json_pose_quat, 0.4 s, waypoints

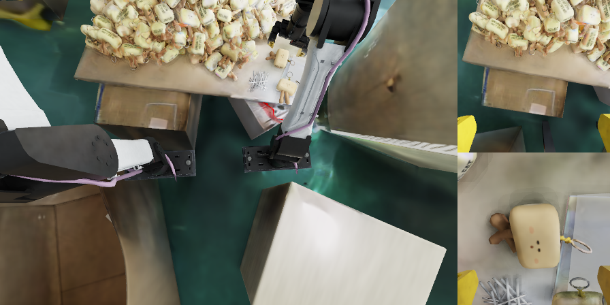R 417 -277 76, 0 1 -100, -40 -92 0, 94. L 279 233 439, 45 2 -89, 2 -100 -1, 94. Camera -65 -4 736, 15 -4 -99, -7 -100 3
{"right": {"position": [0.417, -0.277, 0.076], "rotation": [0.003, -0.979, 0.203, 0.003], "gripper": 0.094}, "left": {"position": [0.279, 0.233, 0.439], "rotation": [0.008, -0.973, -0.010, -0.232], "gripper": 0.094}}

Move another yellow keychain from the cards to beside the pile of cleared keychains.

{"right": {"position": [0.373, -0.304, 0.096], "rotation": [0.001, -0.896, 0.445, 0.008]}}
